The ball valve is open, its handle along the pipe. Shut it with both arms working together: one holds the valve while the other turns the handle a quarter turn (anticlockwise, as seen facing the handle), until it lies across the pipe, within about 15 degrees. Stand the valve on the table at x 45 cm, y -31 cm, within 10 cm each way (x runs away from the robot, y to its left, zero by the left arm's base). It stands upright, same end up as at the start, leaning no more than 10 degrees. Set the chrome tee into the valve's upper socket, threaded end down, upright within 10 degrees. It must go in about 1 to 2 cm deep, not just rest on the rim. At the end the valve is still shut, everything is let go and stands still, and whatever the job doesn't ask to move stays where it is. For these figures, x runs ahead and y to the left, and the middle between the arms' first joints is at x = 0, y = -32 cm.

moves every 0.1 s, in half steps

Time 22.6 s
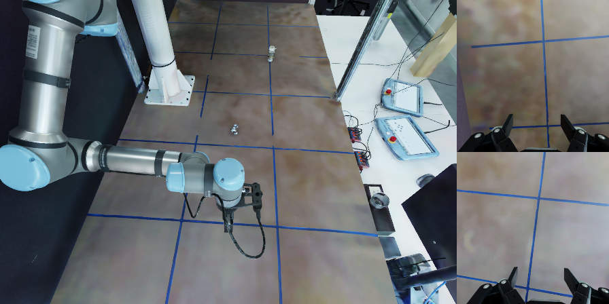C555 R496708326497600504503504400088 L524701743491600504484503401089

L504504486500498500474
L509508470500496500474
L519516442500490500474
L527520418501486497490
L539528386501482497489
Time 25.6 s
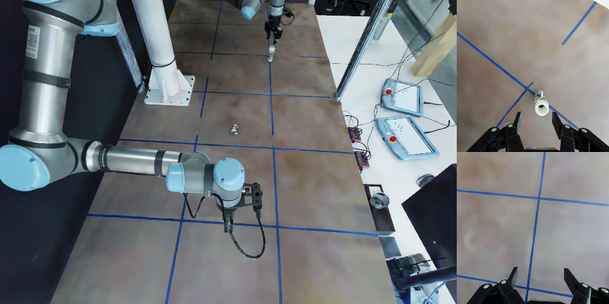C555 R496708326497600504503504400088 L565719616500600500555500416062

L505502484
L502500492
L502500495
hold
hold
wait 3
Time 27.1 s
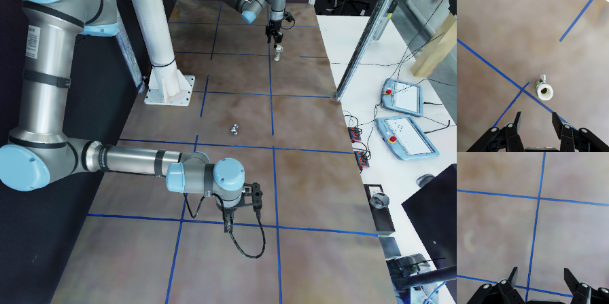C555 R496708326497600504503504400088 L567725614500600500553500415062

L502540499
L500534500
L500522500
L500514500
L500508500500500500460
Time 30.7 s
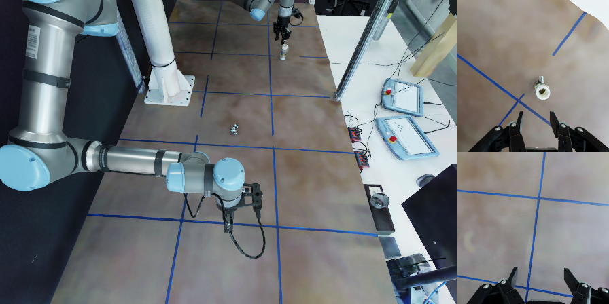C555 R496708326497600504503504400088 L580720616500600500553500415058

L576518512500500500508
L563528507
L543538504
L528542501
L516542501
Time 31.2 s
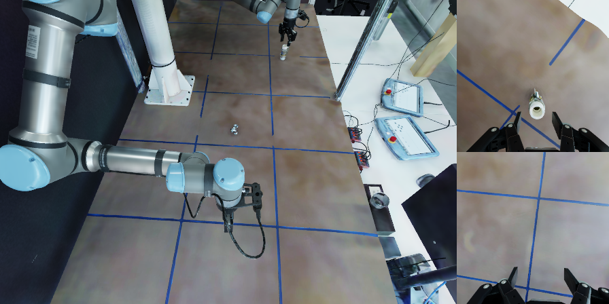C555 R496708326497600504503504400088 L588724618500600500553500415062

L508540498
L503536496
L500530496
L500522496
L499514494
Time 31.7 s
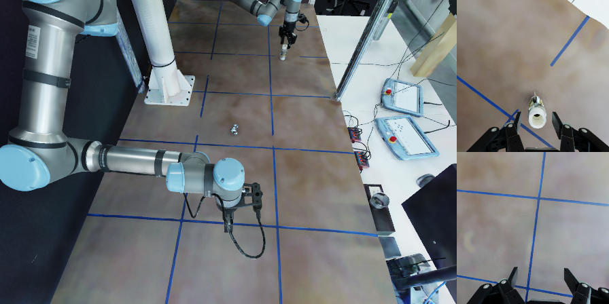C555 R496708326497600504503504400088 L589729618500600500553500415062

L499508494500502500460
L499504494500502500460
L499504494500502500460
L499502494
L500502496500500500460
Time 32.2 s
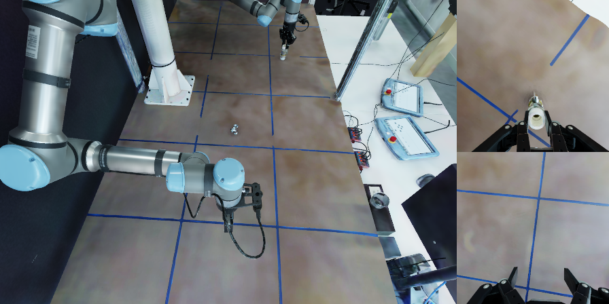C555 R496708326497600504503504400088 L589729618500600500552500415033

L498500496500500500468
L499490498500500500468
L499480498500500500468
L497462499
L500446500
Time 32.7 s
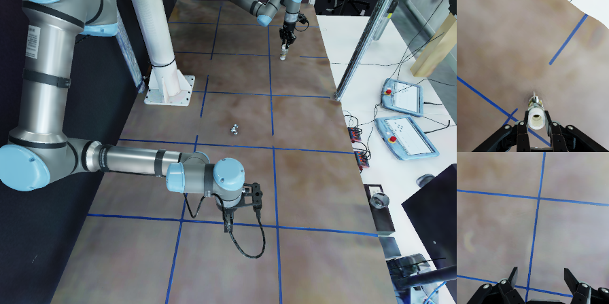C555 R496708326497600504503504400088 L589728617500600500552500415033

L502438504
L503436505
L501452506
L501466506
L501480506
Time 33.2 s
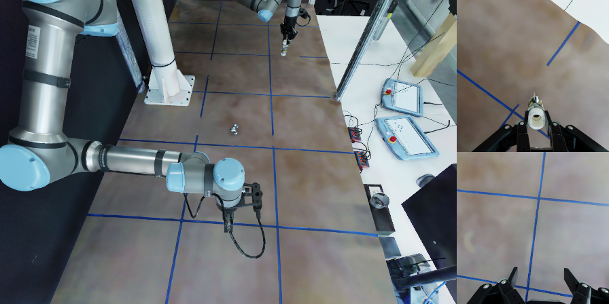C555 R496708326497600504503504400088 L589720617500600500552500415033

L501488506
L501492506
L502494504
L502496504
hold
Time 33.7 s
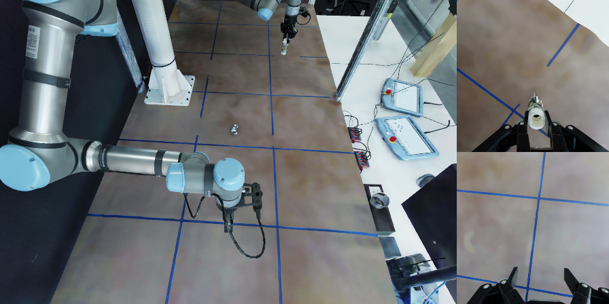C555 R496708326497600504503504400088 L589719618500600500552500415033

hold
hold
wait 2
R501500515501504502460 L491502487498510501490
R502500530504508503460 L480502475494518501490
R505498561507516505460 L462500450489538501490
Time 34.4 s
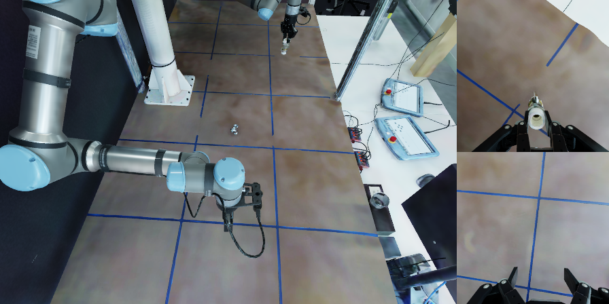C555 R496708327497600504502504400081 L589719617500600499550499413033

R509496586511522508490 L446500429485552501490
R513494620514530513460 L426500403480572501490
R517494647517538516472 L411498384475588500490
R518494676521544518482 L399498370471598497490
R520492695522550520482 L390496361468606494490
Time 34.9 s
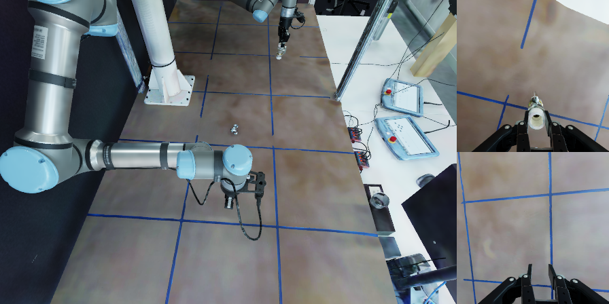C555 R498708346491599513485511402033 L578718603497599489514489402033

R522492708525554521495 L387496354465610489490
R521492715525556521500 L384496353464612487490
R521492720526556523500 L383496351461612482490
R522492721526556523500 L383494351462610479490
R520490722526556523500 L382494350460610476490
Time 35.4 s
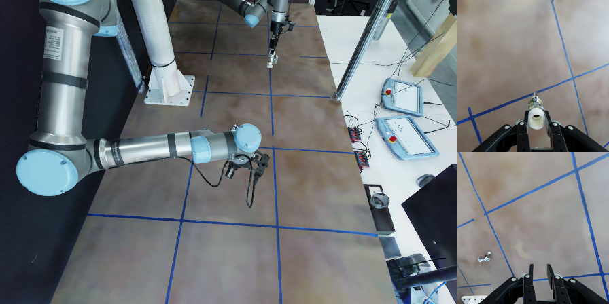C555 R501707377487595529455520413030 L562718581493596473457473414033

R521490724526556523500 L382494350460608471490
R521490724526556523500 L382494350458608468490
R520490722526556523500 L380494351457606466490
R519492721527556524500 L384494353457602462490
R518492721527556524500 L384492353456600460490
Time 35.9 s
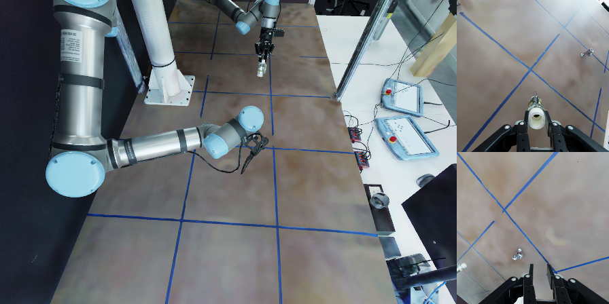C555 R505706411488589545430524433030 L544717559489590457415469457033

R518492721527558524500 L392492360458592459490
R518492721527558524500 L399492370460586458490
R519492721528558524500 L410494385463574461490
R520492722528558524500 L417494395467566463490
R520490722528558524500 L430496410472556468490
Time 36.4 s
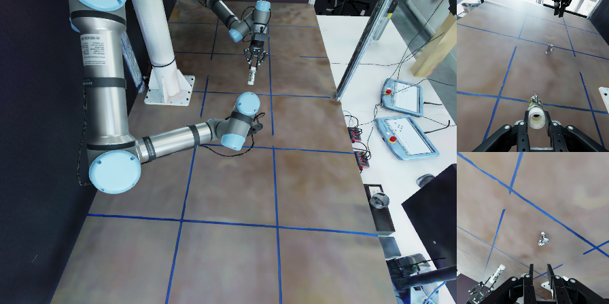C555 R508705444493581559411522461030 L530716541486582445401485502033

R522490721528558524500 L438496422476548472490
R521490720528556524500 L450498436481538476490
R522490717527556522500 L459498449483530482490
R521492706525552521500 L472498465489520488490
R520492695525550521500 L481500476494512492490
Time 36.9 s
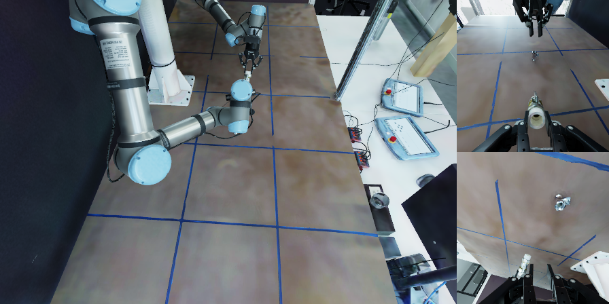C555 R512704477504571570401514491030 L523715532484578440403498522033

R519496678521546518500 L490500485495508496490
R518500662520542517500 L493500490
R518510642517538516500 L494500494
R517518627516534514500 L494500494
R517526604513530511500 L495500496
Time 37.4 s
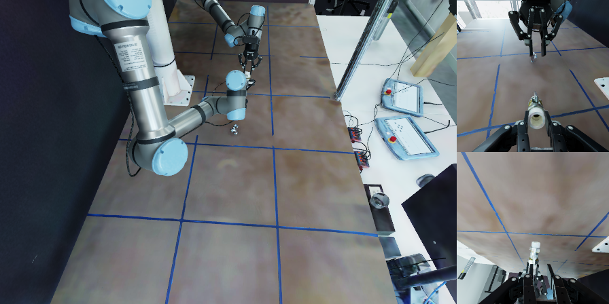C555 R515705500514565575401505514030 L523715531484578439403499525033

R516532586512526510500 L498500496
R514532565509520509500
R511530551508516507500
R509522534505510504500
R505514522504506503500
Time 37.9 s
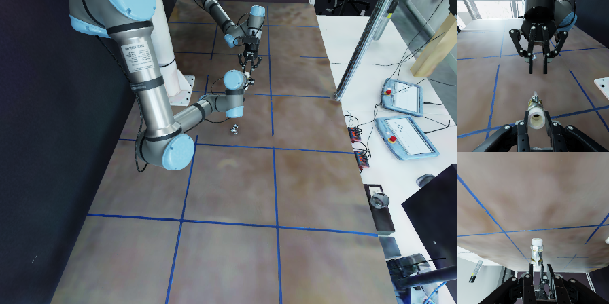C555 R517709510519562576403500524030 L522715530484578439403499525033

R502508512
R501504506
hold
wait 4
R506508511
R511516521500498504500
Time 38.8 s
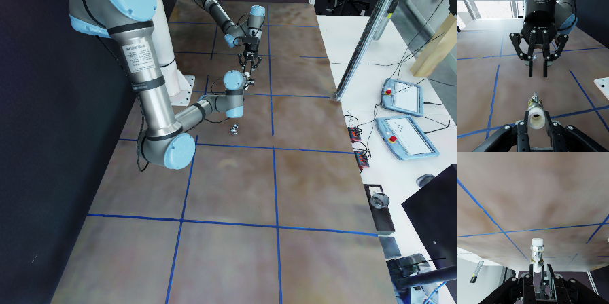C555 R517710511519562576403500525030 L522715530484578439403499525033

R517526532
R519532540501498506500
R517532541
R514532540
R510528536
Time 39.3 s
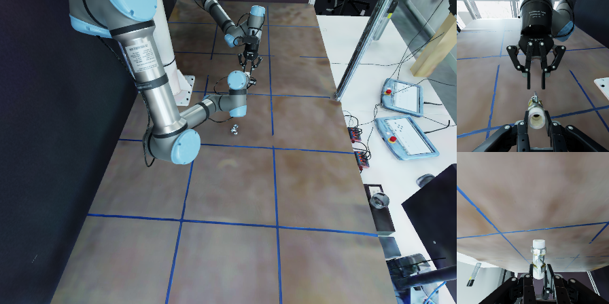C555 R520714517517562577403497524030 L522715530484578439403499525033

R506524528
R506516520
R502510512
R501504506500500500470
R501502502500500500470
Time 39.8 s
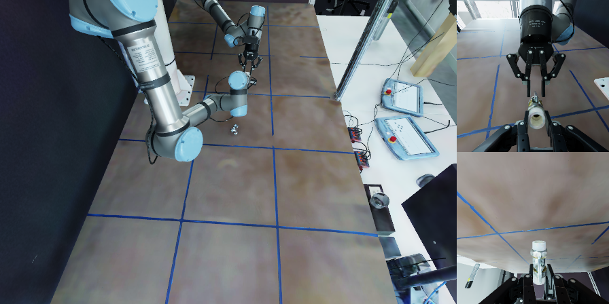C555 R520717520517562577403497524030 L522715530484578439403499525033

R500500500500500500470
hold
R500498500500500500484
R499498498500500500494
R499498498500500500494
R499498498500500500494
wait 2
R500500500497490490494
R500500500495482478494
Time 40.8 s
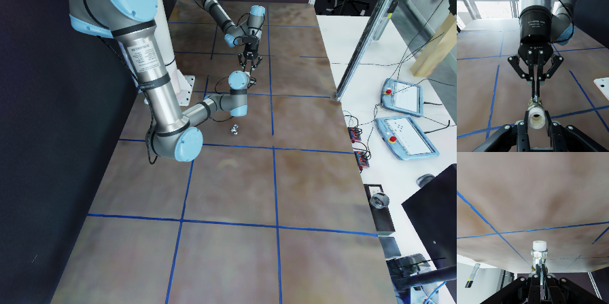C555 R520717520517562577403498523006 L522715530484578439403499525033

R500500500490464455494
R500500500485448438494
R500500500481432417494
R500500500478422403495
R500500500476414395495
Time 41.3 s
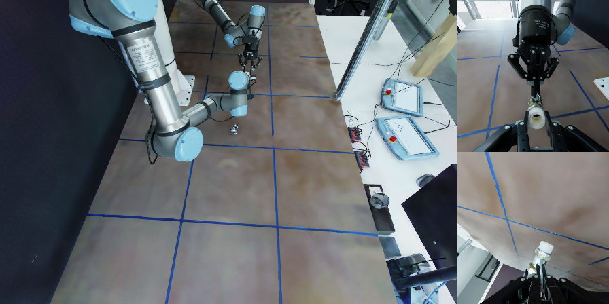C555 R521717520517562577405532495006 L522715530484578439403499525033

R498500501475410389495
R498502501475410389495
R498502501476410391495
R498502501478418399495
R498502501480424407495
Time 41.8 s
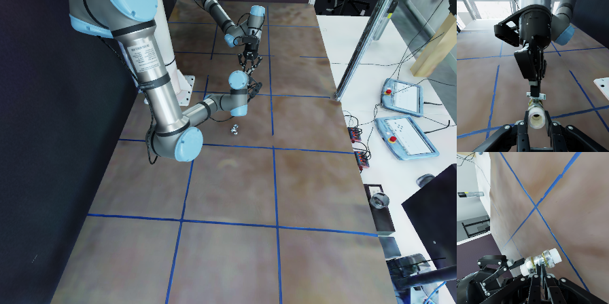C555 R521716520517562577449572453006 L522715530484578439403499525033

R498502501483440425495
R498502501487452441495
R500502500491468462495
R500504500495482478495
R500504500496490488495
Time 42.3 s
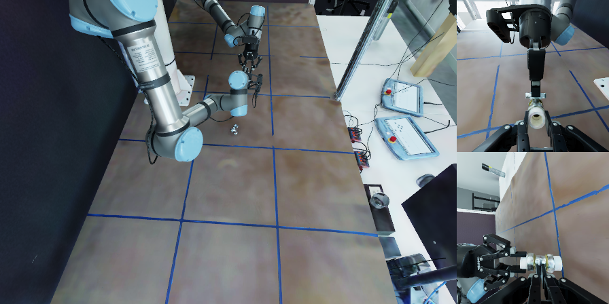C555 R521716520517562577484578440006 L522715530484578439403499525033

R500504500499496494495
hold
hold
hold
hold
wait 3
